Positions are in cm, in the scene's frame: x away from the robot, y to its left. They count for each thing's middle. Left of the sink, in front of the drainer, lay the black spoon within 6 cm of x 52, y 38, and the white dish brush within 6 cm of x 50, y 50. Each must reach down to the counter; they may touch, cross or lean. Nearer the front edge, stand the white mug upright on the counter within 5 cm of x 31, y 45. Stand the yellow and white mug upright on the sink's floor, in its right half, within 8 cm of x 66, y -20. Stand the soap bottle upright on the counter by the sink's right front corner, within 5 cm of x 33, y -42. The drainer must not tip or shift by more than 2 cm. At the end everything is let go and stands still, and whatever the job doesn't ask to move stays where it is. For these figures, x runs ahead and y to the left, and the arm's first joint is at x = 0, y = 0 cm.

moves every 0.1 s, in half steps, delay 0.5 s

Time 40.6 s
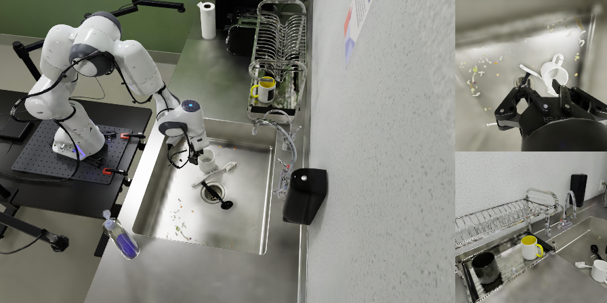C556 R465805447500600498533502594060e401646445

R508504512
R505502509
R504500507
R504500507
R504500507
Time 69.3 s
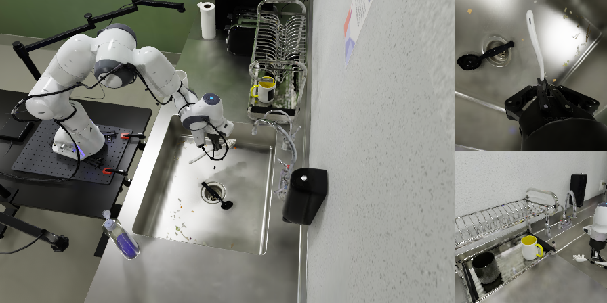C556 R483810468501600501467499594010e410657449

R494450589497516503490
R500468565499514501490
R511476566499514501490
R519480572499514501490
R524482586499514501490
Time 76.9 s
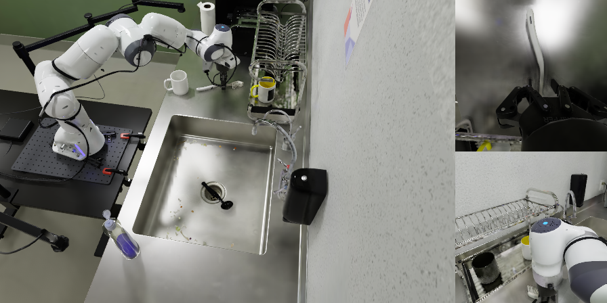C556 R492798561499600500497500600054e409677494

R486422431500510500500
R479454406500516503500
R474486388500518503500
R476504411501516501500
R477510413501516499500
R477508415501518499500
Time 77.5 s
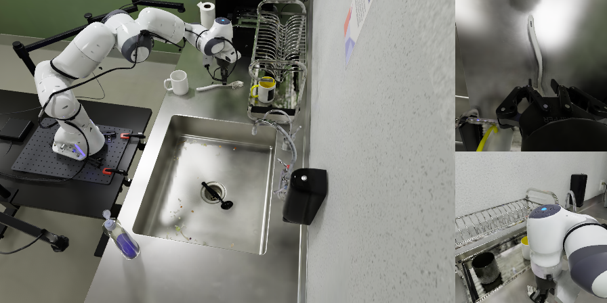C556 R493787560501600500498500600054e407672492

R478506407503520497500
R482502424503516497500
R483500418503518497500
R483500416503518497500
R483502407503520497500
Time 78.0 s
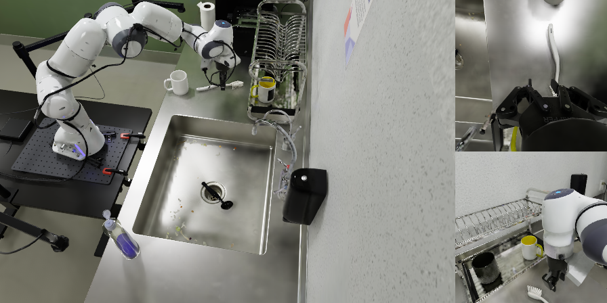C556 R492784544498600498505502600054e406661485

R484502426503516497500
R484504423503518497500
R484506420504518496500
R483508410503520494500
R485506427503516494500
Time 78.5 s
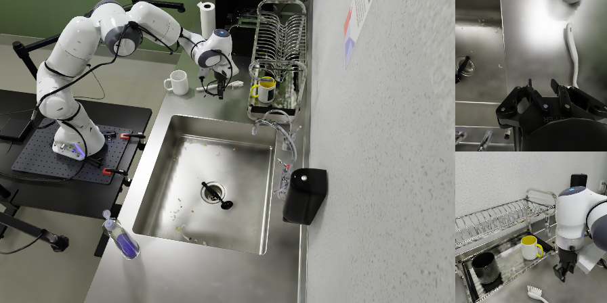C556 R490785529498600498513502599054e404656479

R484506423503516497500
R484508423503516497500
R484512411503518497500
R488510430503514494500
R488514427503514494500
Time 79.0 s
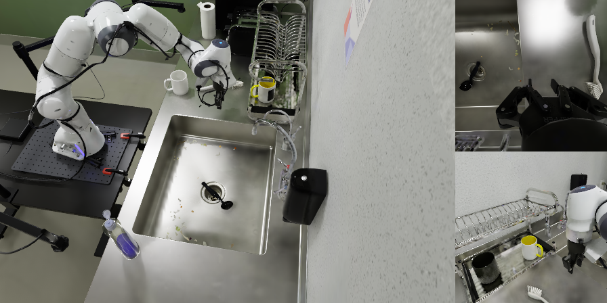C556 R489787514498600498522502598054e403652474

R488518424504514496500
R487522414504516496500
R489516429504514496500
R489520426503514494500
R489522426502514496500
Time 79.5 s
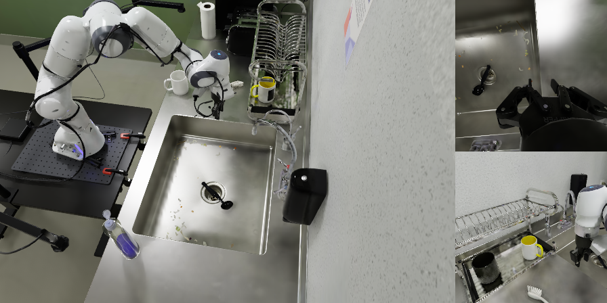C556 R487789500497600498530503595054e403649469

R488526419502516496500
R490520436502512496500
R492526432503514494500
R492532429503514494500
R492540420503516494500
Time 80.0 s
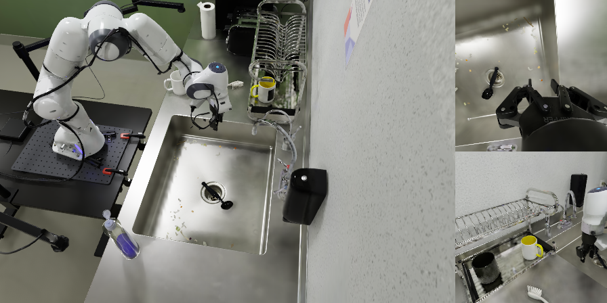C556 R486793486497600499538502592054e403649465

R495536435502512496500
R498542432502514496500
R499546431503514494500
R498552423503516494500
R499546436503512494500
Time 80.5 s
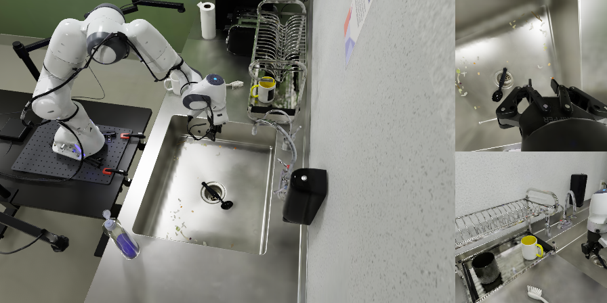C556 R484797472497600499546502589054e404649461

R499548433502512496500
R499552431502514496500
R501556424502516496500
R503548438502512496500
R506552435500512494500
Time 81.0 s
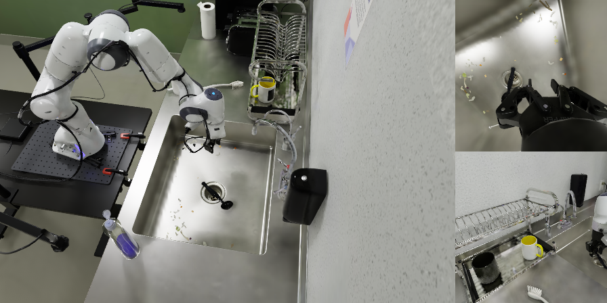C556 R483803459497600499554502584054e406651456

R510554431500514494500
R511560423500516494500
R511552438500512494500
R512556435500512494500
R511554438500512494500
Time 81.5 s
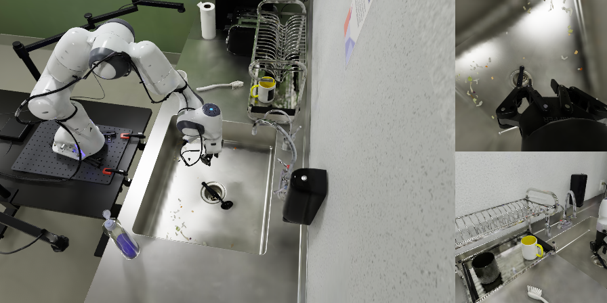C556 R480810446497600500560502580054e409655451

R513552440500512494500
R513548443500512494500
R514542453500510494500
R513538461500508494500
R513532467500506494500
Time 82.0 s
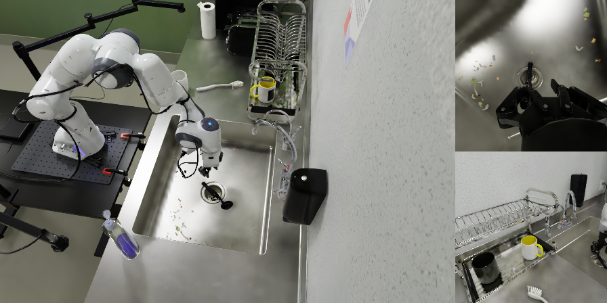C556 R479817435497600500566502575054e412661445

R513530472500506494500
R513528475500504494500
R513526475500504494500
R513526475500504494500
R510526475500506494500
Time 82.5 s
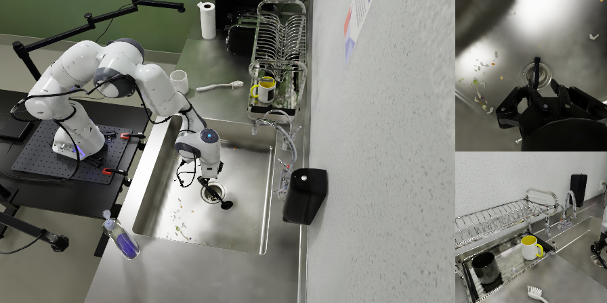C556 R479823426497600500570502571054e414665441

R511522479499504496500
R511520485499504496500
R512516489499502496500
R510516491
R510514491
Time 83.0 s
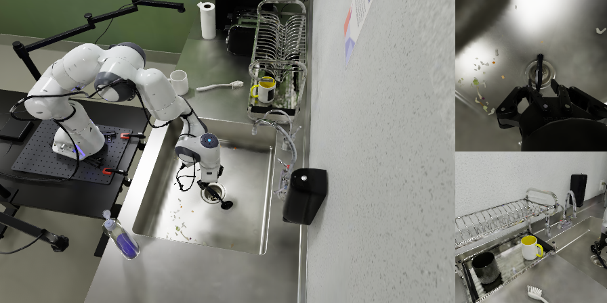C556 R479825423497600501572502570054e414668439

R509514492
R509512492
R506510495
R504506496
hold
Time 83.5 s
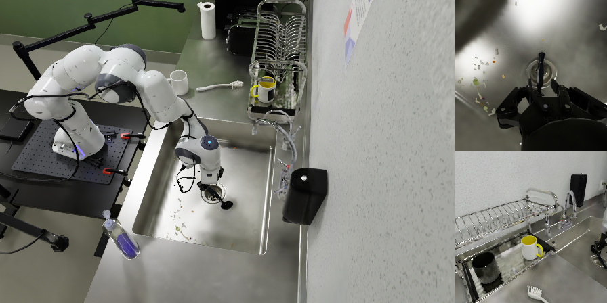C556 R479826422497600501572502569054e415669438

hold
hold
hold
R499498501
R496498501
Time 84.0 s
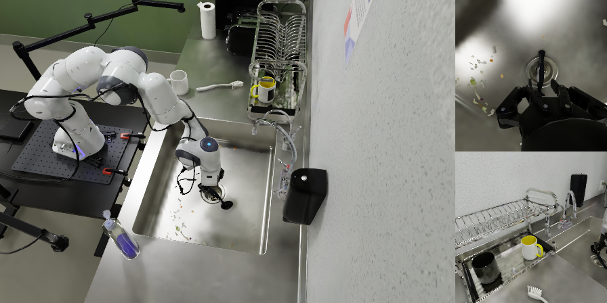C556 R480828420499600500573501568054e416671438

R496498501
R496498501
R496498501
R496498501
R496498501
R496498501
R496498501
R496498501
R497498503
R499496501
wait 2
R501512501
R503528503
R504544502
R507554502
R513558502
R518554502
R523548501
R523542501
R523540501
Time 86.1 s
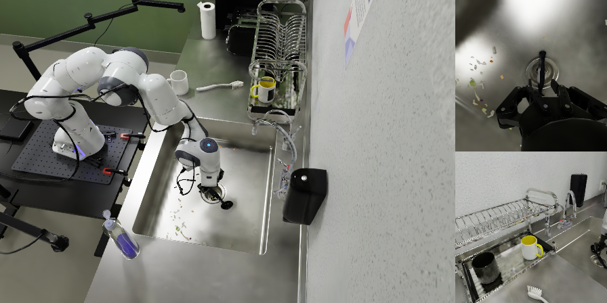C556 R479830421498600500573501568054e416672438

R523538501
R521538502
R520534501
R520528501
R520524501
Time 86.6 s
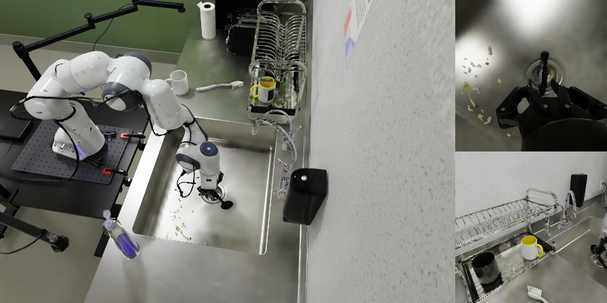C556 R479836421498600500573502568054e418677438

R518520502
R517518501
R515518502
R514516501
R510512502
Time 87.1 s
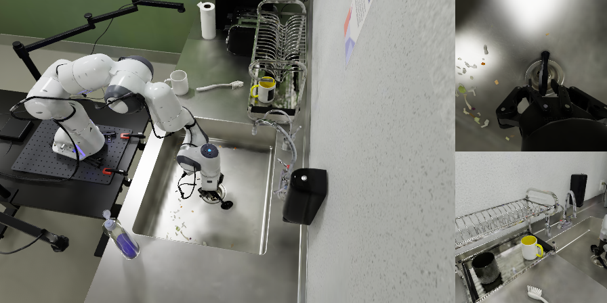C556 R479839421498600500573502568054e419680438

R507508502
hold
hold
R499496501
R497496500
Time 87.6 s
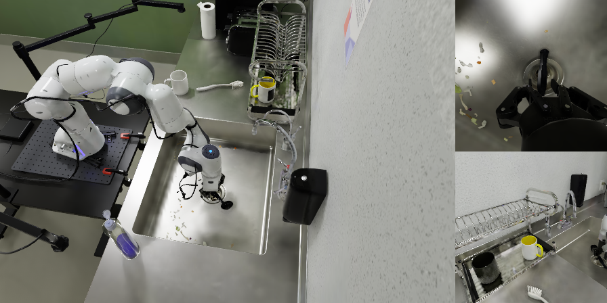C556 R481841421498600500573501568054e419682438

R497496500
R497496500
R497496500
R497496500
R497496500
R497496500
R497496500
R497496500
R497496500
R497496500
R497496500
R496496501
R496498501
R496498501
R496498501
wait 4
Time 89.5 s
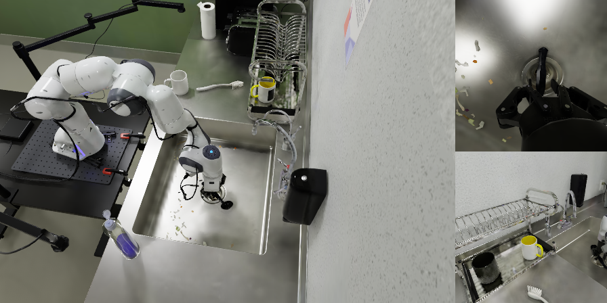C556 R482842421499600500573501568054e419683438

hold
R501502499501500499460
R501502499500500497460
R501502499500500497460
R500502500500500500460
R501500501500500500468
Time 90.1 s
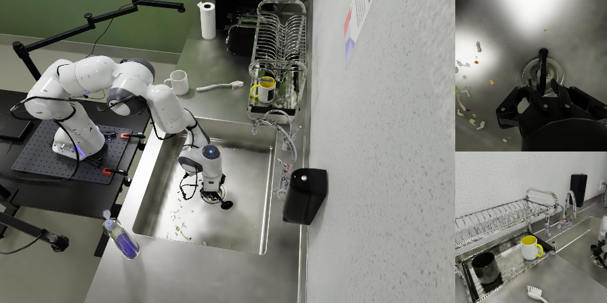C556 R481841421499600500573501568054e419682438

R501500501500498500475
R501500501500500500475
R501500501500500500475
hold
hold
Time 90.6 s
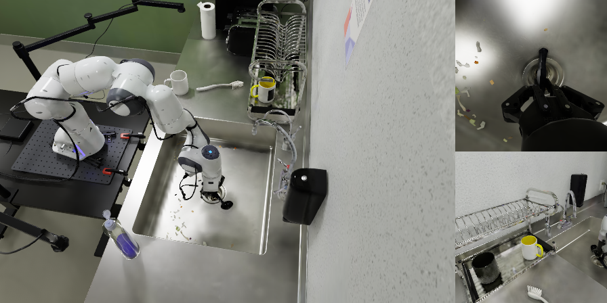C556 R481841421499600500573501568026e419682438

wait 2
R501476501
R501450504500498500490
R499416531500490500490
R496388558500482500490
R490378593500472503490
R482378617498464504490
R475384628497460506490
R473390628497458506490
R473394622495456507490
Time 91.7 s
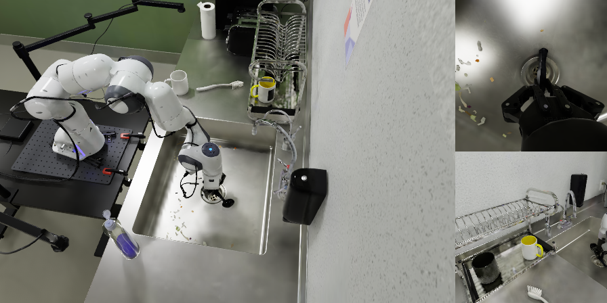C556 R483836423501600501572499569026e418678439

R476396616497456506490
R479398617496456504490
R482400617496458504490
R481416604496462504490
R483430591496466504490
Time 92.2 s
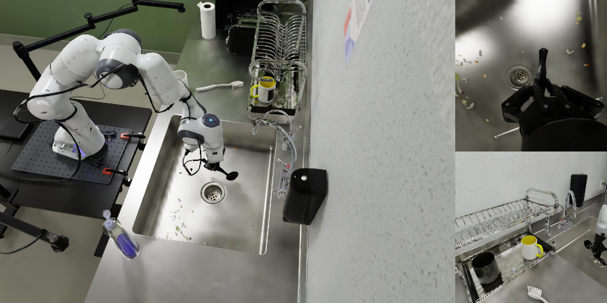C556 R484816446502600502556498583026e412661449

R486444577494468503490
R489460550494476503490
R492466551494476503490
R493468558494476503490
R495466569494474503490
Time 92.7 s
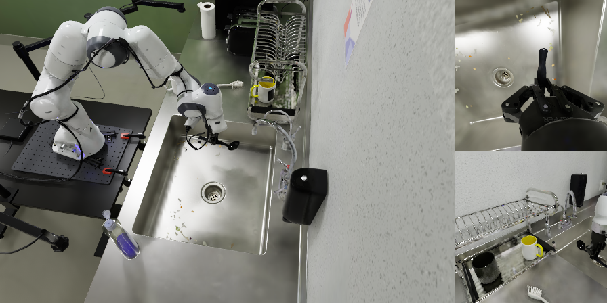C556 R483799471501600502535498594026e404649459

R499470558494478503490
R503472562494478503490
R507474567496476501490
R509474575496474501490
R510480561496478501490
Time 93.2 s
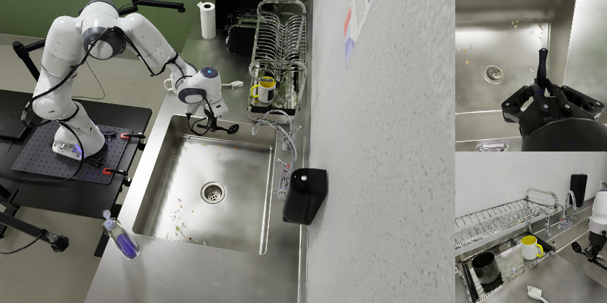C556 R481792485500600502521498598026e400645463

R511482566493478501490
R511484568493476501490
R513486580493474501490
R514490566494478500490
R517498569494478500490
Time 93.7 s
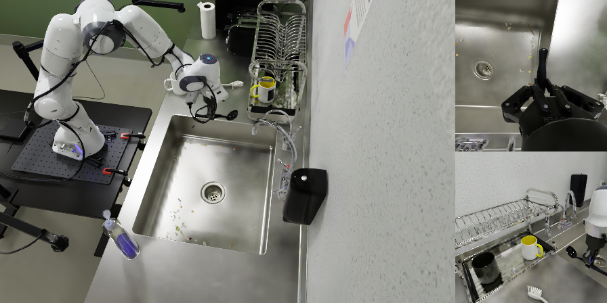C556 R479788499500600502508498600026e398644467

R518508573494476500490
R519512577494476503490
R519534569494478503490
R522550551496484501490
R524560532494488500490
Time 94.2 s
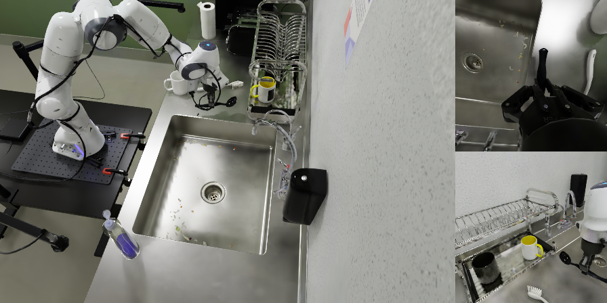C556 R478784514500600502495498600026e397644472

R523554517494490500490
R527548508496494498490
R528540504497494497490
R528536504496496496490
R527534503496496496490
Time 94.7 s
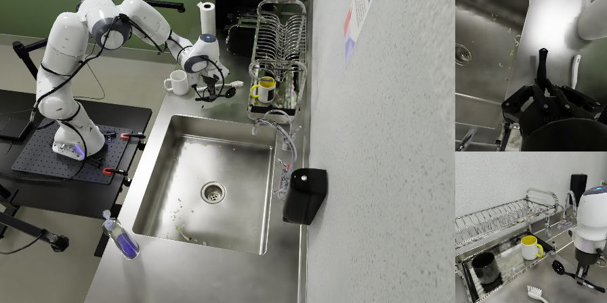C556 R478786527499600502484498599026e399647477

R527528500496496496490
R527526500496496496490
R527524500496498496490
R527526500496498496490
R526528498496498496490
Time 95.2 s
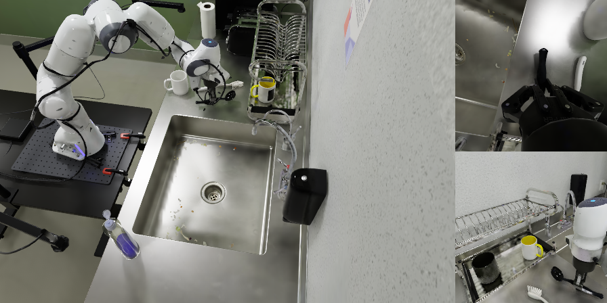C556 R477793528497600501482498598026e402652478

R526524498496496496490
R526520498495496494490
R526514498495496494490
R526512498495498494490
R526512498496498496490
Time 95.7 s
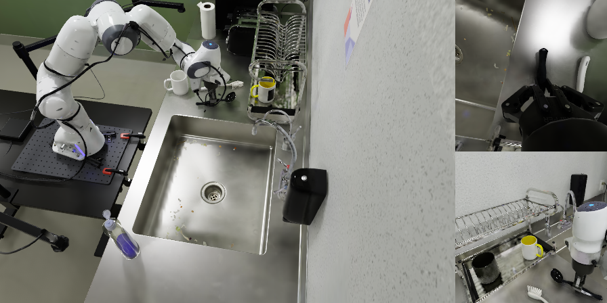C556 R477796528497600501481498598026e403654479

R526512498496498496490
R521512500
R514510501
R507506502
hold
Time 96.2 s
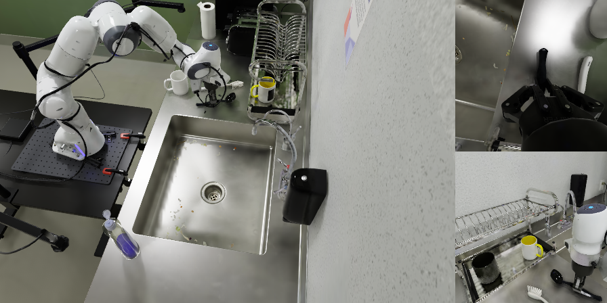C556 R478797528497600501481498598026e404655479

hold
R497502497
R497502497
R497502497500500500529
R496502498500500500529
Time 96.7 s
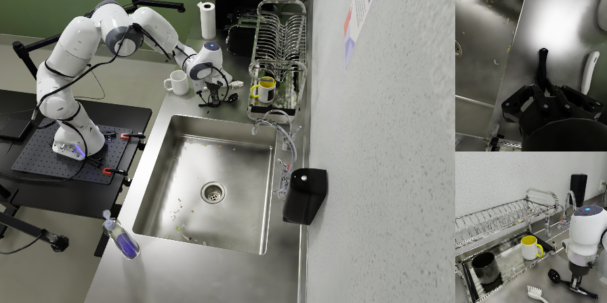C556 R481798528499600500479500598026e405657480

R496502498500500500529
R497500500500500500520
R500496500500500500512
R500494500
R500494500
